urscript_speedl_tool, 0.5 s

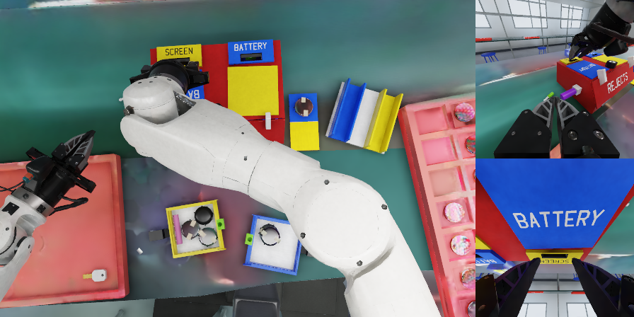R -164 732 271, -3 79 61, -100 0 -5, 55. L -347 740 115, 45 41 79, 87 0 -49, 0. Camera 868, -5 99 9, 100 5 0

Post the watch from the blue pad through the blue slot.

speedl(in_tool([-0.011, 0.000, -0.048, 0.00, 0.00, 0.00]), a=5) # right
rq_move(81) # right
speedl(in_tool([0.000, 0.000, 0.000, 0.00, 0.00, 0.00]), a=5) # left
rq_move(255) # left
